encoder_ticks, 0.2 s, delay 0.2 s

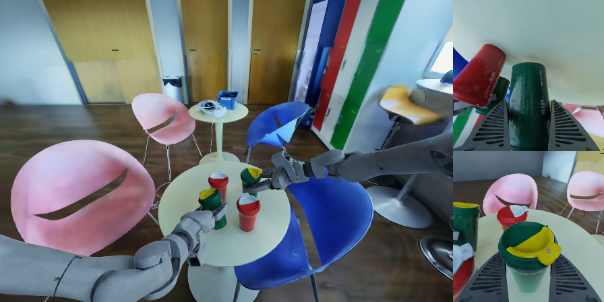R joints 39 -42 -138 -67 85 19 36, 640 -77 110, 31 77 -55, 93 -38 0, 92. L joints -8 63 119 -133 107 32 -56, 509 76 108, 85 -27 -46, 14 94 -30, 84. Base. Camera 48 25 662, 84 0 -54, 0 -100 0
2491,1571,483,1281,3018,2266,2462,92,1953,2767,3403,538,3266,2406,1413,84,0,0,2048

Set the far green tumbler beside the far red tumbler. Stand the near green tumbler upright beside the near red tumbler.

2454,1617,506,1368,3027,2281,2522,81,1986,2712,3414,600,3403,2393,1346,73,0,0,2048
